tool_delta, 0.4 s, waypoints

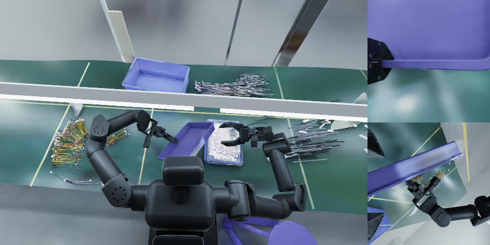R 190 960 466, -93 34 13, -16 -69 71, 85. L -64 1171 514, 75 63 -20, -56 77 31, 4. Camera 1345, -1 87 49, 100 1 0

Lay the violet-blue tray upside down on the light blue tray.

R525507508513505484499 L476473515512507505496
